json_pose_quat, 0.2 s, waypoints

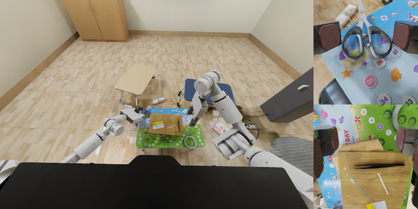R 500 -289 175, 0 0 -100, -100 7 0, 101. L 665 105 33, 63 -47 -62, -62 -79 -2, 63. Base. Camera 65 -3 962, 59 0 -80, 2 -100 2
{"right": {"position": [0.500, -0.289, 0.175], "rotation": [0.002, 0.682, -0.732, -0.001], "gripper": 0.101}, "left": {"position": [0.665, 0.105, 0.033], "rotation": [0.134, 0.849, -0.297, 0.416], "gripper": 0.063}, "base": [0.000, 0.000, 0.000]}

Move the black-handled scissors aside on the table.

{"right": {"rotation": [0.001, 0.683, -0.731, 0.001]}, "left": {"position": [0.665, 0.105, 0.031], "rotation": [0.131, 0.849, -0.300, 0.415], "gripper": 0.031}}
